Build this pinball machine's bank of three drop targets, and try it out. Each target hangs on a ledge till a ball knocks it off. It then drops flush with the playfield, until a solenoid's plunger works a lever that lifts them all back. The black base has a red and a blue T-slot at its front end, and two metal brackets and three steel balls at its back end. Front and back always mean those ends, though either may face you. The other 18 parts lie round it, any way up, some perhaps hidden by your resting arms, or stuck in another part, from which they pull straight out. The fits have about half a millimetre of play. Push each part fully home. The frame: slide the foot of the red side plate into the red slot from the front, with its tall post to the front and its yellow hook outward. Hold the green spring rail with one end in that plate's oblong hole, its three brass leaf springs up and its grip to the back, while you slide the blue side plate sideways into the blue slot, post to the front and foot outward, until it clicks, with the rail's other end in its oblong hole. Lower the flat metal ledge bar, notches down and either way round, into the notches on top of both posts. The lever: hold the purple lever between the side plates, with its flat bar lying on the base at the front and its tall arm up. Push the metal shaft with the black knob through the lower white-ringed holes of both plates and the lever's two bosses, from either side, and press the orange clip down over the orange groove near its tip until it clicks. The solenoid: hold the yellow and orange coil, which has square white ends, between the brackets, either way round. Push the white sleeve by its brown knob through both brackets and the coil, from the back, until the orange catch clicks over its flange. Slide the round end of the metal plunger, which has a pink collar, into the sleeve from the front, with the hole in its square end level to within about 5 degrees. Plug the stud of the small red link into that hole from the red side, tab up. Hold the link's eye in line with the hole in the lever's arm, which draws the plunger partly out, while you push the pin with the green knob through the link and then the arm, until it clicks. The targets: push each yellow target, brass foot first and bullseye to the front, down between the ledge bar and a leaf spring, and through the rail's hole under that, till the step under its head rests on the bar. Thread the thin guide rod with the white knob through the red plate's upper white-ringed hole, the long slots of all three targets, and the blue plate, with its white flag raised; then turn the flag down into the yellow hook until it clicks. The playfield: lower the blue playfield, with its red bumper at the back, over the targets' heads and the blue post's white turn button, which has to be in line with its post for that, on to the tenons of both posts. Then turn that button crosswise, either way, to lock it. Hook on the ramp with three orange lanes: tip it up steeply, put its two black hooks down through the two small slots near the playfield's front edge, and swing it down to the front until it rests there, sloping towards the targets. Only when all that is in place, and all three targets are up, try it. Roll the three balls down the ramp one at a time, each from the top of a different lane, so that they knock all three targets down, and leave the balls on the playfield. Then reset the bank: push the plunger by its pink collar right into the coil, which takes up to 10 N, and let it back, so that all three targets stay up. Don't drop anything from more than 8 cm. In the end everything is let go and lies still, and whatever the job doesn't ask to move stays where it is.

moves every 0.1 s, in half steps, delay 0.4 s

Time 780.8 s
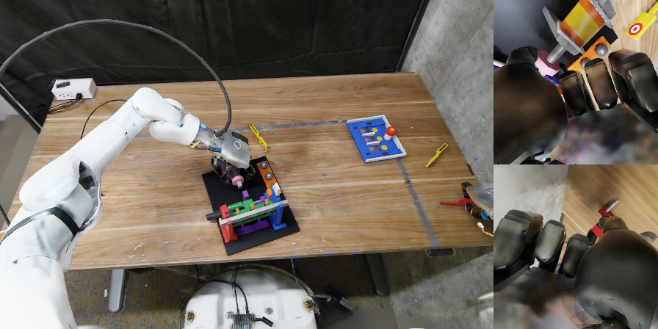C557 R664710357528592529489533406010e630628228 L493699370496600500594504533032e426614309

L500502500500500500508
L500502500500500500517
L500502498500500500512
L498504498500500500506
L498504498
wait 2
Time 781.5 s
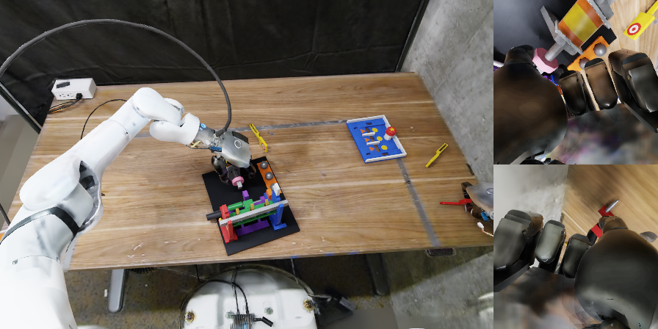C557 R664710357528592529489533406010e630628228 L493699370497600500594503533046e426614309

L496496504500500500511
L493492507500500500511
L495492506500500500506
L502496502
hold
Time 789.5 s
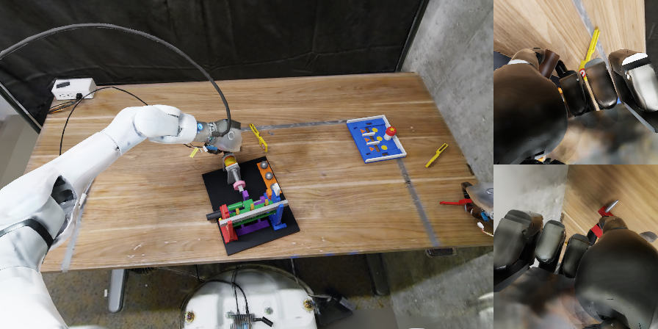C557 R664710357528592529489533406010e630628228 L483699397482586548594500534018e415615303

hold
hold
L502500498
L504500496
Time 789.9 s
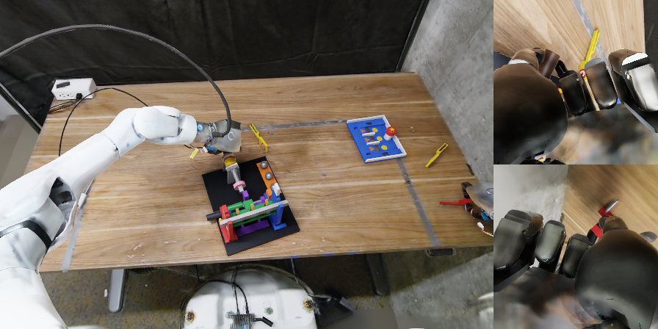C557 R664710357528592529489533406010e630628228 L483699397482586548594500534017e415616302

L505500494
L505500492
L505500492
L505500492
L505500492
L505500492
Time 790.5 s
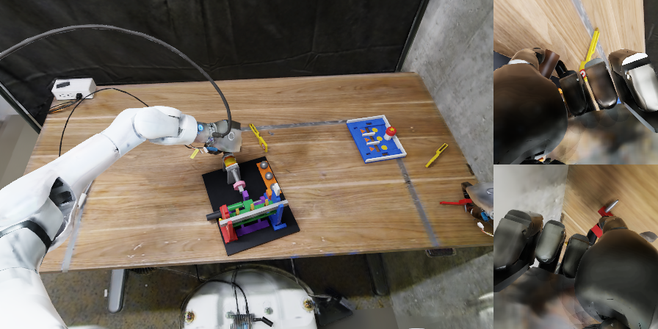C557 R664710357528592529489533406010e630628228 L483699397481585549594501535017e415616302

L505500492
L505500492
L505500492
L505500492
L507500493
L509502491
L509502491
L509502491
L509502491
L509502491
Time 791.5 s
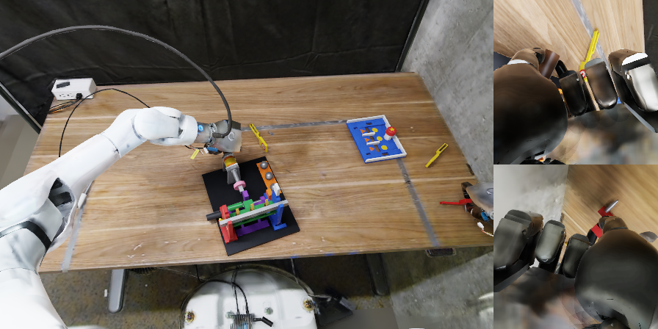C557 R664710357528592529489533406010e630628228 L483699397481585549594501535017e415616302

L509502491
L509502491
L509502491
L509502491
L507498493
L506496497
L506496497
L507498495
L507498495
L507498495
L507498495
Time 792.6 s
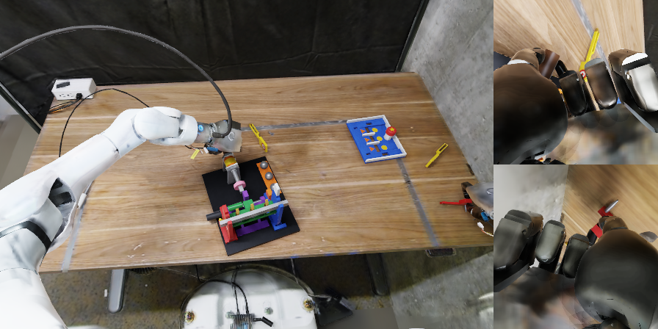C557 R664710357528592529489533406010e630628228 L483699397481585549594501535017e415616302

L507498495
L507498495
L507498495
L504498496
L504498498
L504498500
L504498502
L504496504
L501496506
L501496506
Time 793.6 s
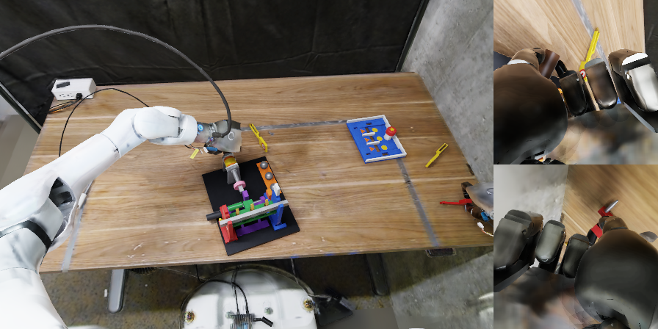C557 R664710357528592529489533406010e630628228 L483699397482586548594500535017e415616302

L502496504
L502496504
L502496504
L502496504
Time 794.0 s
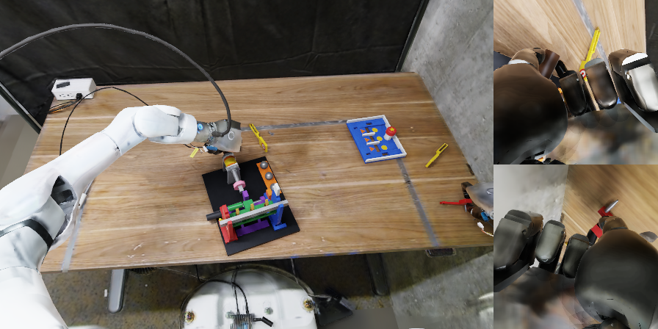C557 R664710357528592529489533406010e630628228 L483699397482586548594500534017e416615303

L502496504
L502496502
L502496502
L502498502
L502498502
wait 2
L502498504500500500514
L500500504500500500509
L502500504502500500518
L500504498500500500512
L499504494498500500506
L499504494
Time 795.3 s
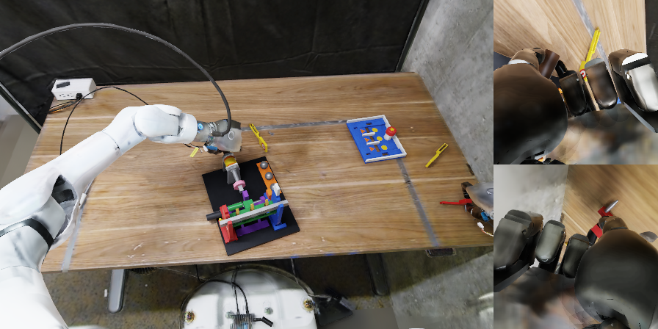C557 R664710357528592529489533406010e630628228 L483699399482586549594500534025e416615303

L499504494
L499504494
L496496496498500500511
L496488498500500500511
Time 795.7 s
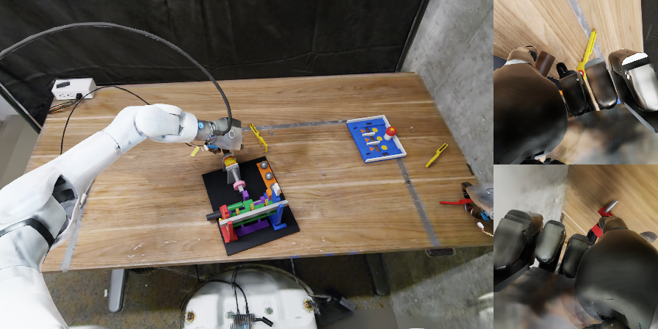C557 R664710357528592529489533406010e630628228 L483699399482585549594500534033e416615303

L498488502500500500505
L500494502
hold
hold
hold
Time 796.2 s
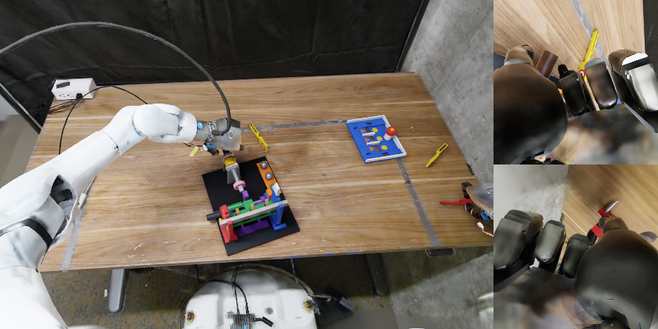C557 R664710357528592529489533406010e630628228 L482698398482586548594501534042e415615303

hold
hold
hold
hold
R500476500 L505478486
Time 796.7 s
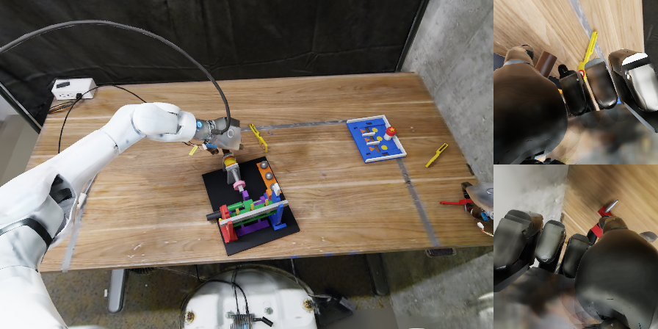C557 R664710357528592529489533406010e630628227 L482698398482586548594500534042e415614303

R498450502 L508456475
R492430503502496500493 L496450474498496498500
R484426503500494498493 L480458474494492497500
R482434498500494498493 L474468478494490497500
R470438499500490498493 L464480481492486495490
R460444498498488498493 L453490482489482493490
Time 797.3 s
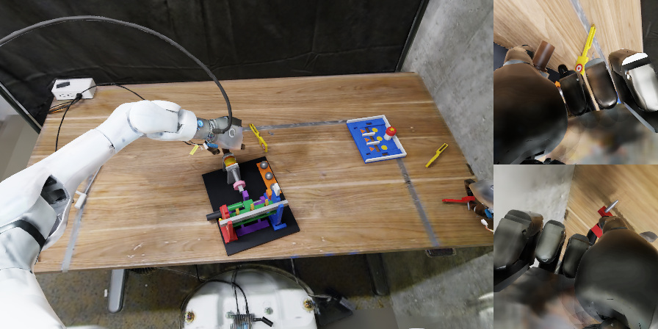C557 R663700357527592529490533406010e631625225 L483691393482587546593500536042e411613300

R454442500500486498493 L446496481487480493500
R448446499500484498493 L448496481487482493500
R444452499498482498493 L450496481487482493500
R442454501498480498493 L447496483487480493500
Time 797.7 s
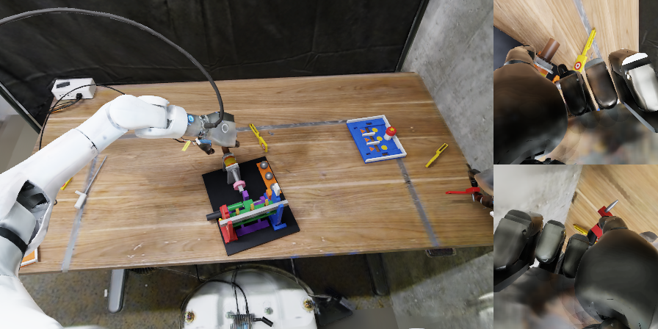C557 R656688357526591531497533406010e632620221 L476686389482591537589499546034e405611296

R442456501498480496493 L447498483486480495500
R438458502498480496493 L451498483486480495500
R434458502500480498493 L453498482487482493500
R434460502500478498493 L453498484487482493500
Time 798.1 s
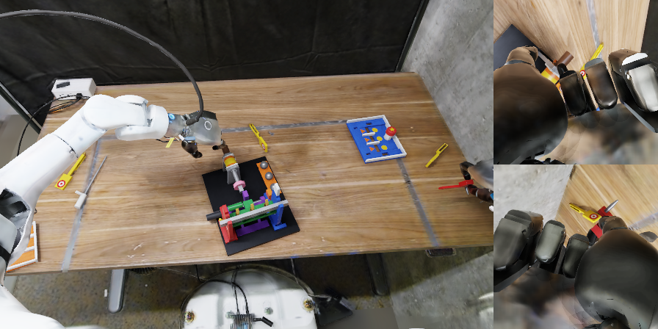C557 R646680357524592533508532405010e633616219 L468685385483595527583499556034e401611292

R434464502498478496493 L453498484486480495500
R434464502498480496493 L455498482486480495500
R429466504498478496493 L459500482487480493500
R429468504498478496493 L461500482487480493500
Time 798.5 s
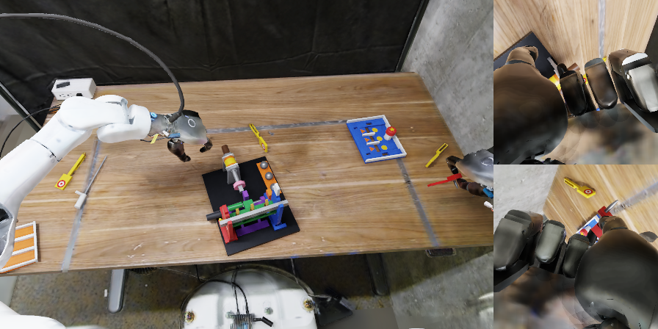C557 R632672357520591535524530408010e634613219 L459684381486598513574501568034e396610288

R429468504500478496493 L461500482484480495500
R430468502500478498493 L465502483484482495500
R428470501498478498493 L469502483486482495500
R429472504498478496493 L469504483486480495500
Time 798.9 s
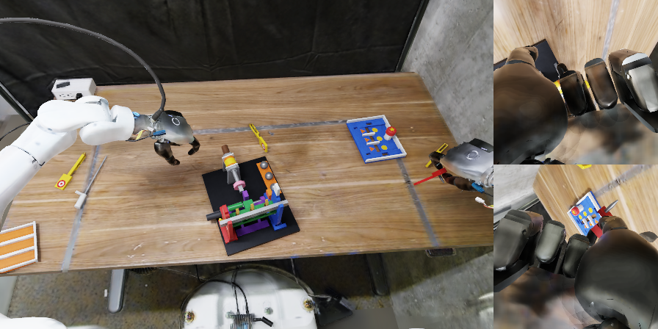C557 R618666357517591537538528412010e635610221 L452683377491600502564504577034e393609284

R427474503498476496493e507498531 L474506480487480493500
R425474503498476496493e507500533 L478506480485480493500
R425472505500476496493 L480506478484482495500
R423474503500476496493 L486506481486482495500
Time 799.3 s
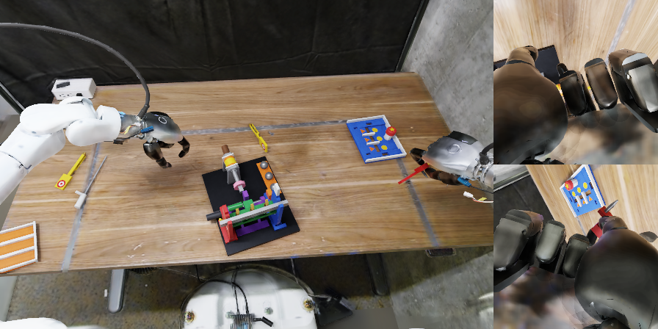C557 R604661357513592538551526418010e637608226 L447682375497600491553509584034e391608281

R425476503500476498493 L488506481485482493500
R423478503500476498493 L490508479485482493500
R425480503498478496493 L492508481484480495500
R424482501498476496493 L496508480484482495500
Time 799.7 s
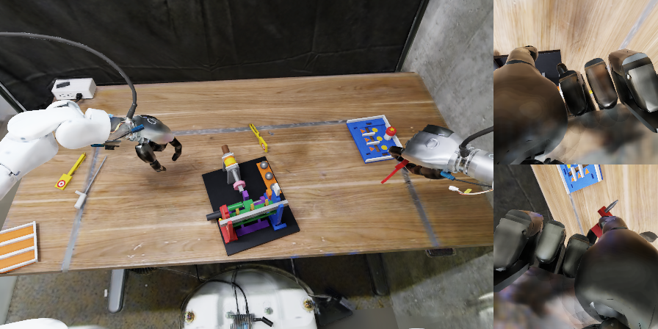C557 R590657357509592538564524427010e638606233 L444682371505598481542515589034e389608277

R424482501500476496493 L500508478485482493500
R425484503500476496493e499490556 L502510480485482493500
R424486501498476496493e496488562 L504510478484482495500
R423484503498476496493 L508510479484482495500e496512482
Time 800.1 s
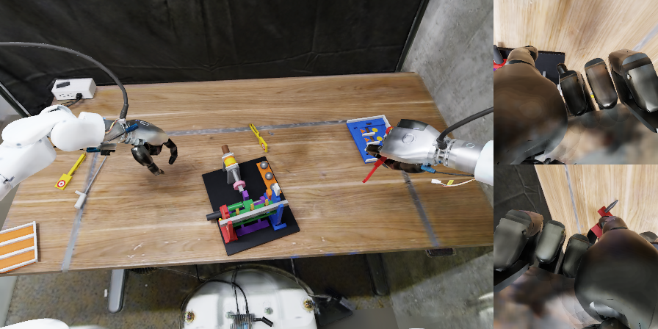C557 R577654357505592538574522436010e639603241 L443682369513596473532521592034e388608275

R423486503498476496493 L512510479485482493500e496514482
R424492501498476496493 L518508482487482493500
R424494501498476496493 L516508481487482493500
R425492503500476496493 L520506482485482493500
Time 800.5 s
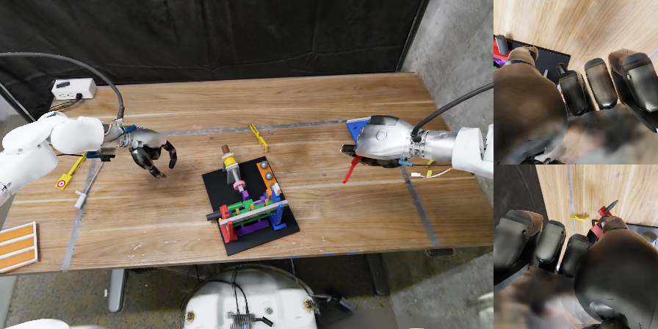C557 R560650357501592538585520451010e638600253 L445683365523591465520531593034e387608272

R419484509502474496493e488512589 L522508482485482493500
R405480509502470496493e482530609 L524508482487482493500
R393480508501466494493e466570629 L526510482487482493500
R377478509501462494493e446592648 L530510483485482493500
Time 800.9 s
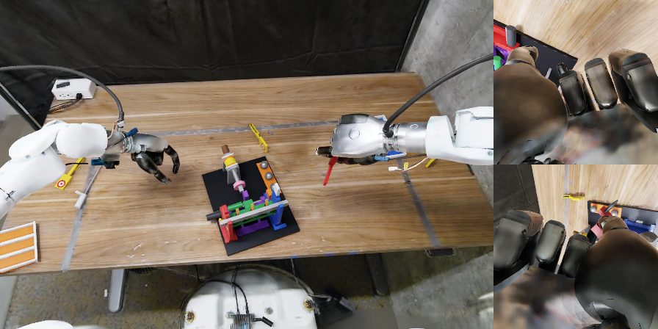C557 R549652356498593536591517461010e637599264 L449684362534585460509539591034e386609269

R355472505502456496493e429592662 L532508483485482493500
R343472504502452496493e414574667 L534508485487482493500
R347474502504452496493e407550656 L538508483487484493500
R367478502504458496493e412524628 L540510484487484493500
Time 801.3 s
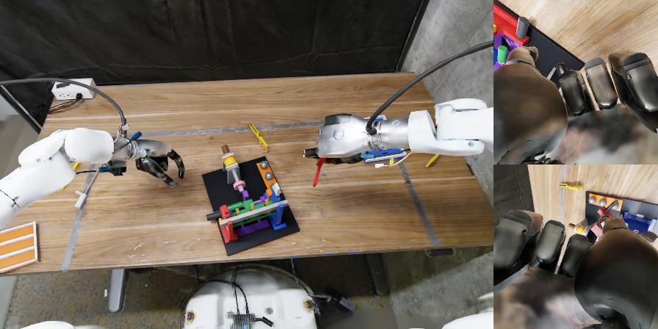C557 R540653357497594533594514469010e631608278 L455686359544579457499548587034e386610268

R399488505502470498493 L542510484487482493500e506524499
R419502507500476498493 L542510484485482493500e508526499
R422508501500476498493 L544508482485484491500
R424514499500478498493 L544508484487484491500
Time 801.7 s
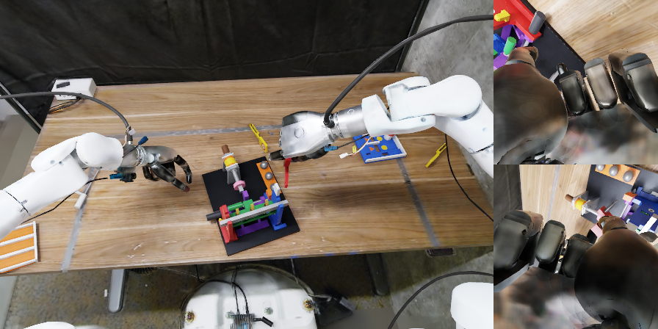C557 R518652356491594532599512494010e621617296 L461687357553573456492556583034e387612268

R426520499498478498493e437488552 L544510484487482493500
R428526499498478496493e437480550 L544512484487482493500
R442538503498482496493 L542516482490490495500
R450550499498484498493 L538522479494494497500
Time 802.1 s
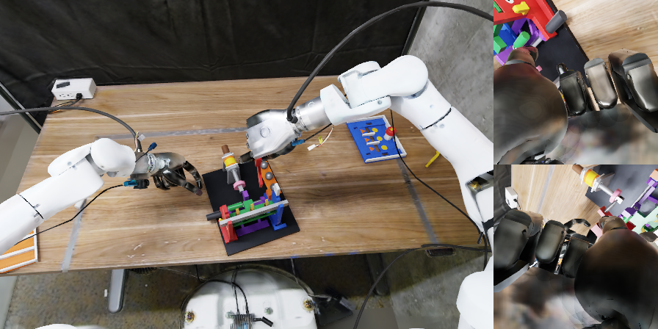C557 R503654357488595530599510509010e607618310 L469689355563565457485565575034e388616269

R458554496498486498493 L536522477496496498500
R474532494498492500493e487486513 L524514482
R486528495e507478507 L509506491
R503534506
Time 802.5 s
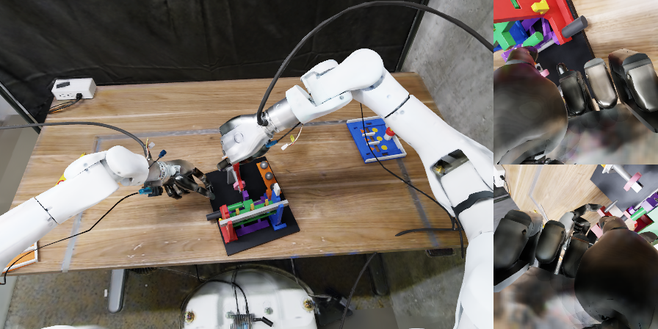C557 R490663358486595527597508523010e596618318 L478692351569559459480570569034e390619270

R504538502500498496493
R500532498
R498520496e510482503
R500516496e514476503
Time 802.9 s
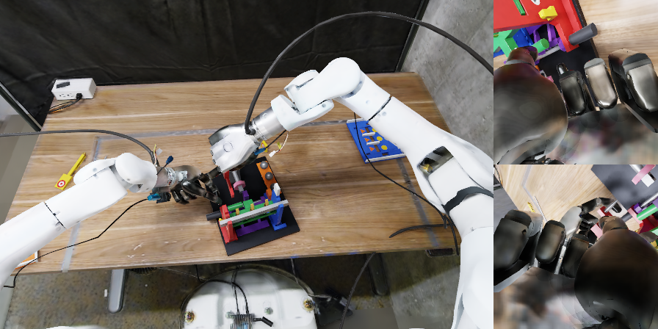C557 R487668357485595527596508526010e593618319 L480693350570559459481571568034e390621270

R508516503
R508518503
R504516500
R504518500e510488501
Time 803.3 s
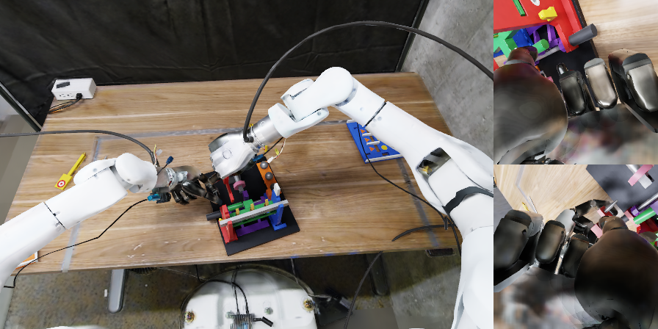C557 R487673356485595526596508527010e593617319 L480694350570559459481571568034e390621270

R504516500e510486501
R510510503
R506504503
hold
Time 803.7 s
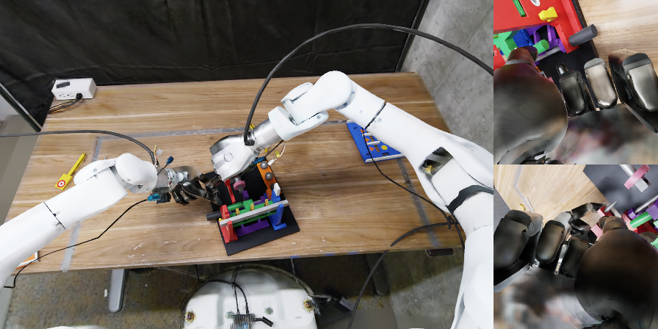C557 R486676356484595526596509527010e594616319 L480694350570559459481571568034e390621270

hold
hold
hold
hold
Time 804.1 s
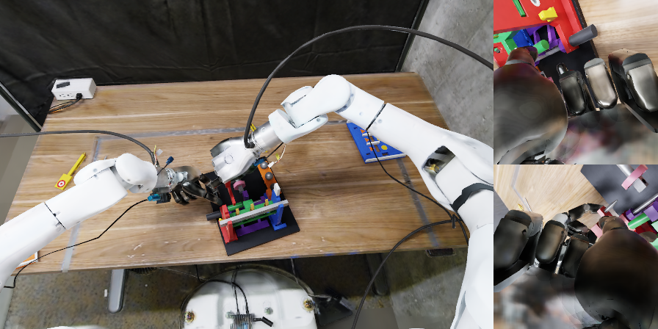C557 R487677356485595526596508527010e595615319 L480694350570559459481571568034e391621270

hold
L513512491500498502500
L524522484498496502500
L528520480498498502500
L524518484
L521514488
L519514488
L515512491
L515510493
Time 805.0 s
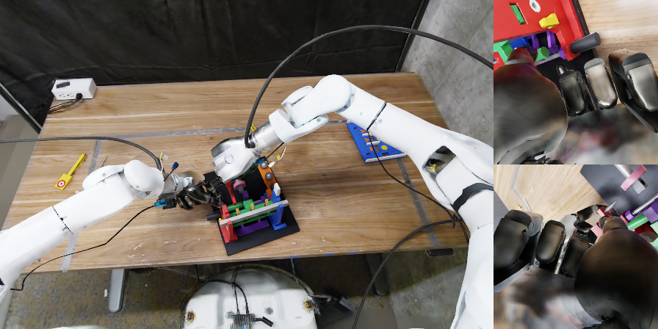C557 R487677356485595526596508527010e595615319 L484698347570560460477571567034e392623270

L513510491
L515508493498500500488
L515508493498500500488
L512504497498500498487
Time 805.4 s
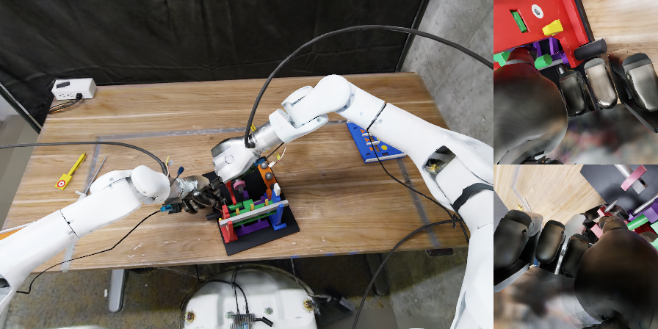C557 R487677356485595526596508527010e595615319 L486700346570560461477570567034e393625270

L508502501500500498491
L506502501500500500485
L506500501500500500489
L504500498500502500490
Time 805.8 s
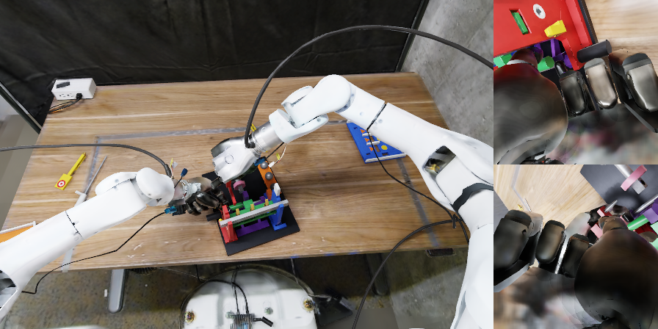C557 R487677356485595526596508527010e595615319 L488701346570560460477571567015e394626271

L504500498500502500490
L504500498
L504500498
L504500498
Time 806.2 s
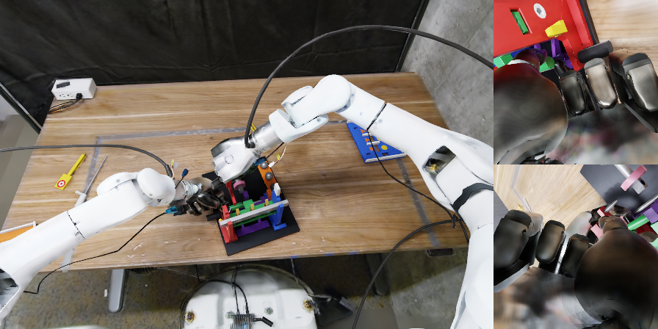C557 R487677356485595526596508527010e595615319 L488701346570560461477571567013e394626271

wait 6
L498500498
L492498495
L486498495
L484498495
L484498495
L484498495
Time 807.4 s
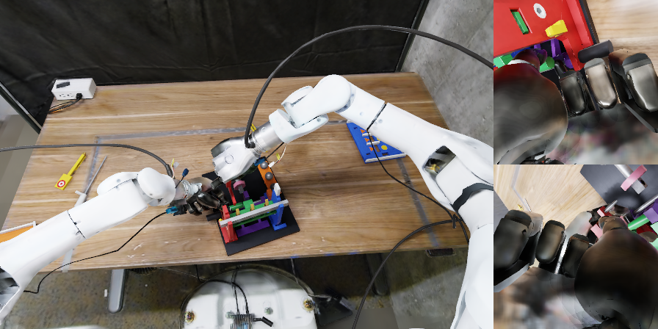C557 R487677356485595526596508527010e595615319 L488701345570560460478571567013e393626271

L484498495
L486498495
L486500495
L484500495
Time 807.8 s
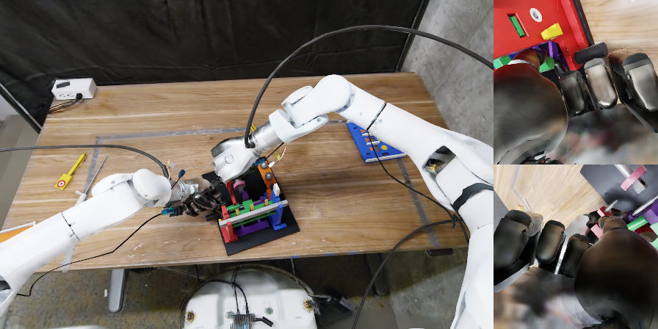C557 R487677356485595526596508527010e595615319 L485701345569560460478571567013e392625269

L484498499
L484496499
L484496499
L486498499
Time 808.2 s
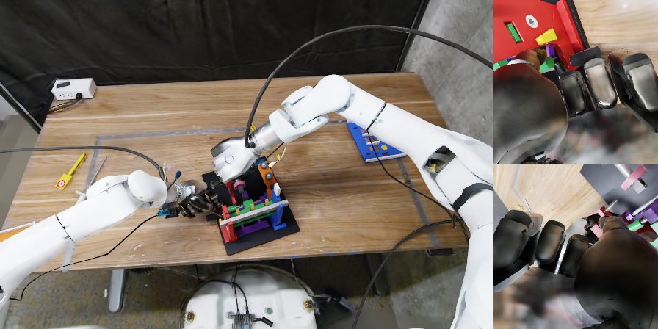C557 R487677356485595526596508527010e595615319 L483701343570560460478571567013e391624268

L486498499
L484498497
L484498499
L484498497
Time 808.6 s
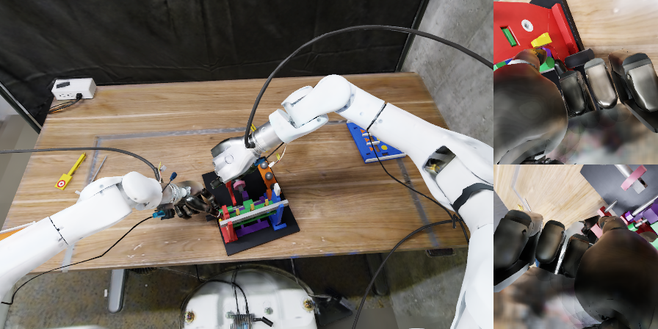C557 R487677356485595526596508527010e595615319 L481701343569560460478571567013e390622266

L484498497
L488498499
L490498501
L490498499
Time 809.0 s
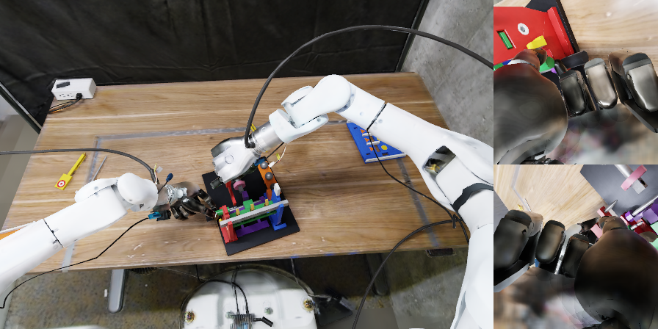C557 R487677356485595526596508527010e595615319 L478701342570560460478571567013e389621264

L488498499
L488498499
L492496501e501506492
L496498502e501508494
